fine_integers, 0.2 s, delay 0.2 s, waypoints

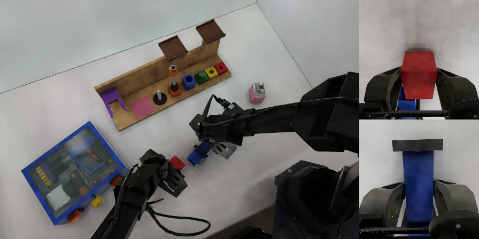R 274 -173 29, 4 -17 -99, -98 -22 0, 37. L 258 -8 32, 5 -22 -97, 97 25 0, 46. Camera 153 15 763, 31 -17 -94, -51 -86 -1
27431,-17342,2854,23670,-18924,2081,3709,25828,-787,3238,18104,23360,-2124,4614

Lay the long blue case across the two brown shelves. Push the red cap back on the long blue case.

27452,-17327,2881,23633,-18942,2064,0,24958,-935,3329,18157,23385,-2064,0
